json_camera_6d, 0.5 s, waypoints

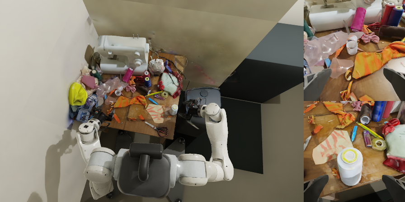R 211 56 1128, -64 -5 77, 43 -85 30, 82. L -306 52 1114, 27 -52 81, 95 30 -12, 82. Camera 1201, -1 -35 -94
{"right": {"position": [0.211, 0.056, 1.128], "rotation": [-0.636, -0.525, -0.566, 0.432, -0.850, 0.303], "gripper": 0.082}, "left": {"position": [-0.306, 0.052, 1.114], "rotation": [0.179, -0.799, -0.574, 0.947, 0.299, -0.121], "gripper": 0.082}}

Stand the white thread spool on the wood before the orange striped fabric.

{"right": {"position": [0.203, 0.053, 1.129], "rotation": [-0.669, -0.473, -0.574, 0.355, -0.881, 0.313], "gripper": 0.082}, "left": {"position": [-0.306, 0.052, 1.114], "rotation": [0.179, -0.799, -0.574, 0.947, 0.299, -0.121], "gripper": 0.082}}
